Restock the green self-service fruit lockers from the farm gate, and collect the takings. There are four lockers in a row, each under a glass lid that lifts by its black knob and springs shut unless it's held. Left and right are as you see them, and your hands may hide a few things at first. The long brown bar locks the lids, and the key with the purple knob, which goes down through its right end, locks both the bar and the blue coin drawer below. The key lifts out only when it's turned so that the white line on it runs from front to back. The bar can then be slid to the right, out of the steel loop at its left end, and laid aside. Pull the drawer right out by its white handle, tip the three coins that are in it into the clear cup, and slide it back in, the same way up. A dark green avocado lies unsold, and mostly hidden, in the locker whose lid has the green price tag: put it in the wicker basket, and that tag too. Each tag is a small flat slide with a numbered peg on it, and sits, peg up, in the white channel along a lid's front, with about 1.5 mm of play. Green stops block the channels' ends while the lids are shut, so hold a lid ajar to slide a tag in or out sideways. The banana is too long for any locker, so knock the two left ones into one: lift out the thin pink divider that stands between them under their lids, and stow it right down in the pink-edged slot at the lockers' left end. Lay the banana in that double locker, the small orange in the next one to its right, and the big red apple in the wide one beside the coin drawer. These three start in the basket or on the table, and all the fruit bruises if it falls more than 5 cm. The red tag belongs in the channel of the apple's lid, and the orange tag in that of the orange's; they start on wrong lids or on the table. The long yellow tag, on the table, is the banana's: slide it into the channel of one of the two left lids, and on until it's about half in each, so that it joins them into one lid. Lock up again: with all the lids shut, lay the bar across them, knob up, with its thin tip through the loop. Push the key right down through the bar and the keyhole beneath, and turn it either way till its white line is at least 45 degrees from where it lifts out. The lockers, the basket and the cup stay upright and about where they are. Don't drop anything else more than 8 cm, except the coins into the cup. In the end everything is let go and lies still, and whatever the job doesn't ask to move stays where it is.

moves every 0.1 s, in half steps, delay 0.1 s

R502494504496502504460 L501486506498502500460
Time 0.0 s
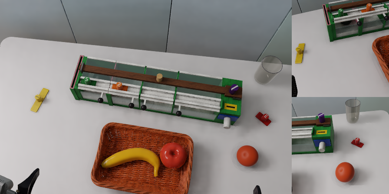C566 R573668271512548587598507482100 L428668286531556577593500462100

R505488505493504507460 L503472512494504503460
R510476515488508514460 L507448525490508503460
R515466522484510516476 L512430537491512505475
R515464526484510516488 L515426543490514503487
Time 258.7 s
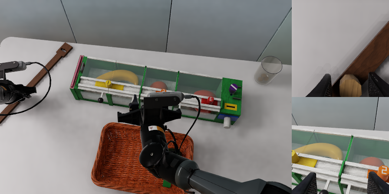C566 R500688337484550585599511512050 L391730356494593536598500518032

R575496519491470495500
R575498517491472493500
R550496512493478495500
R552498510491480493500
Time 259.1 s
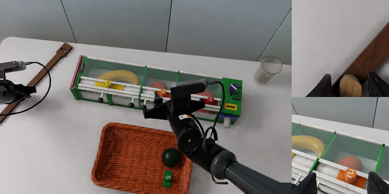C566 R515690341474556579596510524050 L391730356494593536598499519032

R560498513491478493500
R574498515489476491500
R556496512493482493500
R556494512491482491500
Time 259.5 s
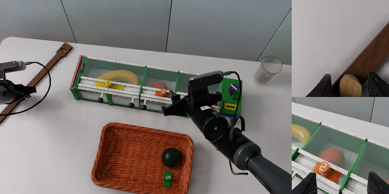C566 R525692343470562572594509532050 L391730356494593536598499519032

R560490515491480489500
R577490519488478487500
R558490515491486491500
R558496513489484489500
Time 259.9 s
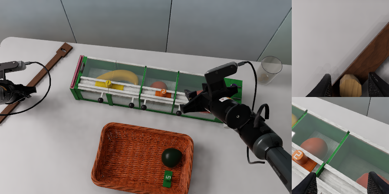C566 R535692345467568565591507540050 L391730356494593536598499519032

R564502515484480486500
R574506515480478482500
R584508516479478478500
R586510514477476477500
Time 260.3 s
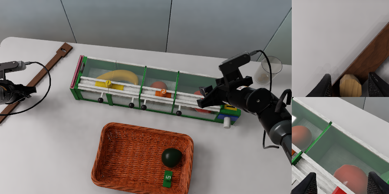C566 R546692347466575556588504548050 L391730356494593536598499519032

R574508511480480480500
R576508509477478479500
R576508509477478477500
R561506505482482482500
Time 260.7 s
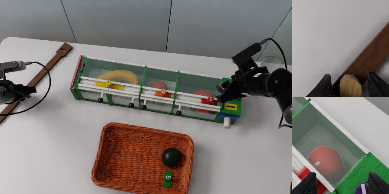C566 R559694350469586541581501559050 L391730356494593536598499519032

R549504502486488486500
R538502502488492487500
R527508503491494491500
R514516502493496495500
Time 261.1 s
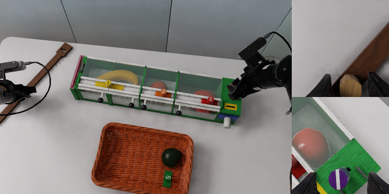C566 R566695351473590533577499564050 L391730356494593536598499519032

R506524503
R502526504
R503524506
R503522506
